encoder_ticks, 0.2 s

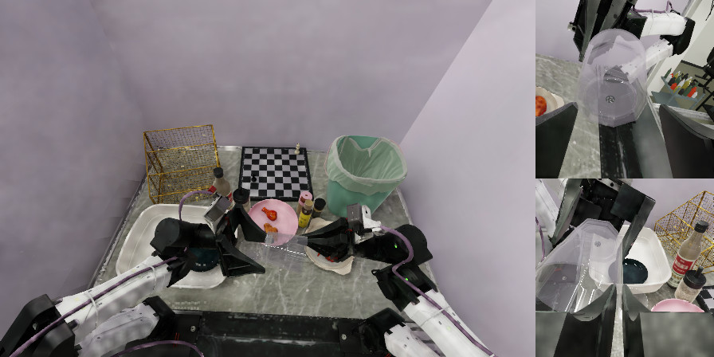R joints 25 43 32 23 -58 7, 158 -68 311, 11 99 11, 99 -12 7, 5. L joints -34 61 27 60 59 -45, 129 26 298, -10 -97 22, -91 18 37, 85. Camera -75 20 809, 63 1 -77, 4 -100 3
2330,2539,2415,2315,1393,2131,5,1662,2742,2350,2725,2721,1539,85

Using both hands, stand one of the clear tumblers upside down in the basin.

2330,2539,2415,2315,1393,2131,0,1633,2765,2385,2695,2679,1577,85
